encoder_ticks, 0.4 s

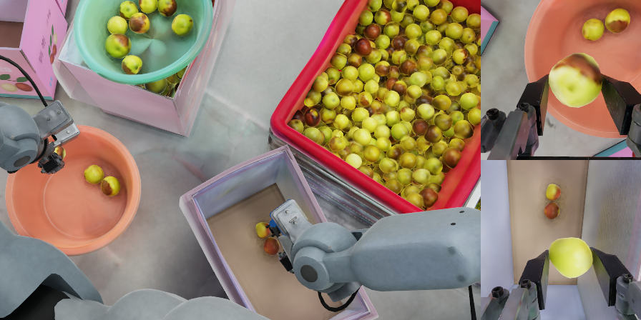R joints 36 77 -108 123 126 -19 43, 255 -20 247, 11 10 -99, 86 -50 5, 39. L joints 105 31 -2 -115 -88 11 -11, 226 487 224, 11 12 -99, -49 -86 -16, 44. Camera 105 27 1444, 21 10 -97, 42 -91 0
2455,2923,814,3449,3479,1832,2532,39,3245,2398,2028,739,1042,2172,1921,44

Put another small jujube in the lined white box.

2305,2916,808,3377,3390,1838,2568,33,3430,2291,1856,812,1098,2214,1881,37
